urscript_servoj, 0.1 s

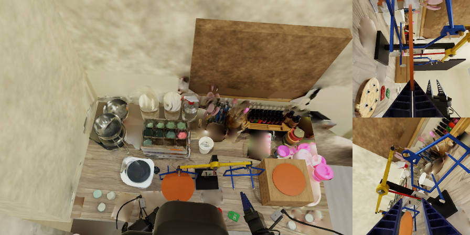R joints 46 -57 11 -127 -43 -28 -39, 283 -268 226, 96 28 -11, 5 -50 -87, 36. L joints 24 10 -20 -94 130 43 139, 259 -3 121, 71 -70 1, -1 0 100, 4. Camera 31 14 1301, 48 1 -88, 7 -100 2
servoj([0.8009, -0.9873, 0.1942, -2.2220, -0.7487, -0.4881, -0.6797]) # right
rq_move(167) # right
servoj([0.4271, 0.1774, -0.3554, -1.6469, 2.2686, 0.7442, 2.4315]) # left
rq_move(246) # left

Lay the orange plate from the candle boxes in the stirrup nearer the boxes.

servoj([0.3966, 0.1749, -0.3514, -1.6320, 2.2685, 0.7324, 2.4194]) # left
rq_move(255) # left
